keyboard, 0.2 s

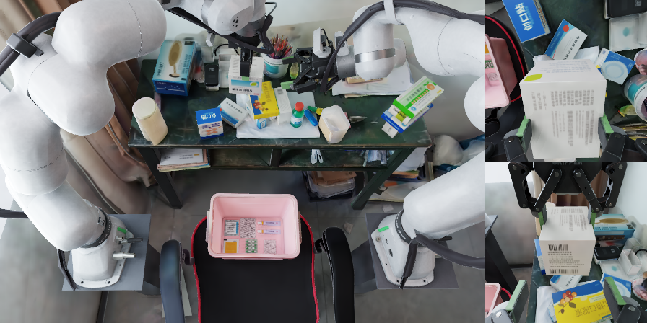R 116 825 711, -93 35 8, 8 -2 100, 91. L 9 818 724, -1 100 -1, 11 1 99, 76. Camera 1083, 0 90 44, 100 1 0

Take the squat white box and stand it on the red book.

R> a9 r2 k1 e1 j2 x1 L> x40
